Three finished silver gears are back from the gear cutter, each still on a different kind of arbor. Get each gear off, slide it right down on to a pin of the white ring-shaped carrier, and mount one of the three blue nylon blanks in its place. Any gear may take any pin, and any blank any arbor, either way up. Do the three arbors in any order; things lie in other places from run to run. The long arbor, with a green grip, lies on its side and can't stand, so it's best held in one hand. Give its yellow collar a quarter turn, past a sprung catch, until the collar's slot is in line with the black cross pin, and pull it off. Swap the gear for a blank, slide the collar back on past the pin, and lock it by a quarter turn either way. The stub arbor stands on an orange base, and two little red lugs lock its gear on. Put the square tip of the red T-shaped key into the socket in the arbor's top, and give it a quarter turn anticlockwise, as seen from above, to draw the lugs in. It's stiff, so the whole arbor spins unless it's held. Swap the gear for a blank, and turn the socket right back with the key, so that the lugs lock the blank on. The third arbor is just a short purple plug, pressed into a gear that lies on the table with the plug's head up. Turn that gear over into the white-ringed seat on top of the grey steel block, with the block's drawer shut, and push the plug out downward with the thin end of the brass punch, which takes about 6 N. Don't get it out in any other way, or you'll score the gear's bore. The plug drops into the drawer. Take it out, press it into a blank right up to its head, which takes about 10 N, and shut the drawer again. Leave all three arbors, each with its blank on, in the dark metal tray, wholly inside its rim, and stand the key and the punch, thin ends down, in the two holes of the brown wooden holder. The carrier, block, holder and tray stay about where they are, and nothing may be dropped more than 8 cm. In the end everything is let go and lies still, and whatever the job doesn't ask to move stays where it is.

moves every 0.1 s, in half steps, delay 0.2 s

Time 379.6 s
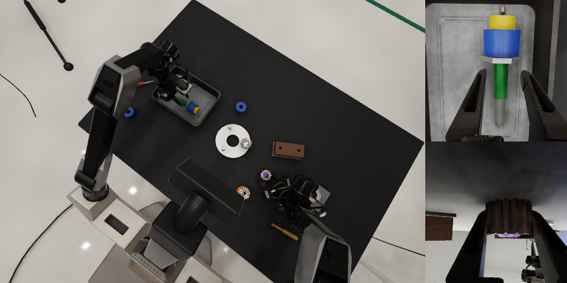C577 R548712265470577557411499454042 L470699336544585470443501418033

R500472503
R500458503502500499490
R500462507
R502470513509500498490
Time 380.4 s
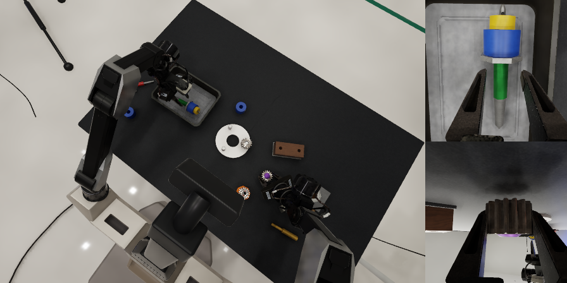C577 R548708264470578555411499454042 L470699336544585470443501418033

R500490507
R502492506
R501494504
hold
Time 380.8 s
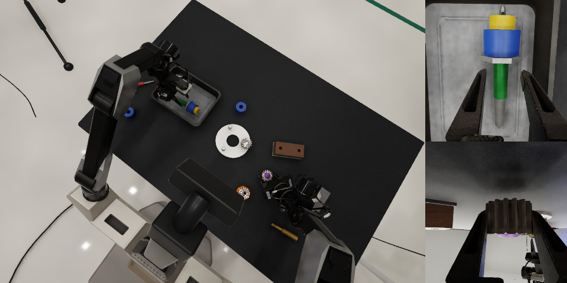C577 R548707265470577556411499454042 L470699336544585470443501418033

hold
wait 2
R504490495494496492490
R510478493490492483490
R516468478478486467490
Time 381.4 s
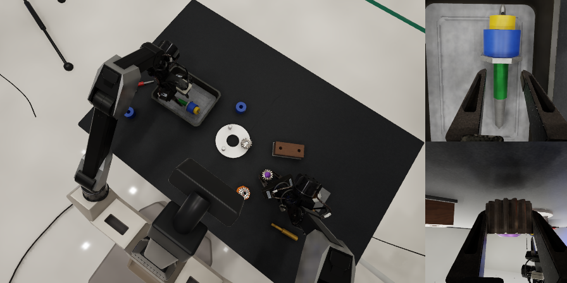C577 R548707265471578555411499454042 L470699336544585470443501418033

R523464463466482458490
R521468452459480455490
R526474451459478451490
R525486447456476451490
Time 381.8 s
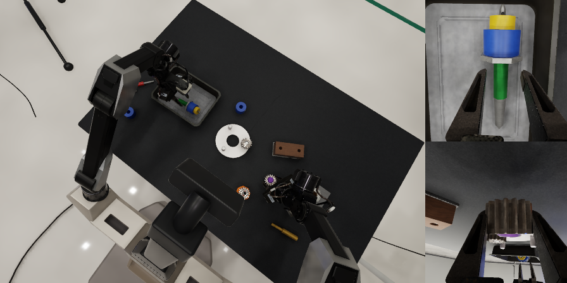C577 R551703258486592536418509444042 L470699336544585470443501418033

R524494445454474452490
R522506442453476453490
R521514437450476453490
R522522432447476452490
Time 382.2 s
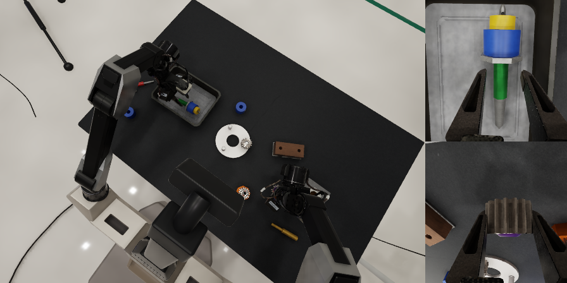C577 R557699248517598508433517428042 L470699336544585470443501418033

R523526431444474452490
R523532431445474453490
R523536431445476456490
R519536449459482465490
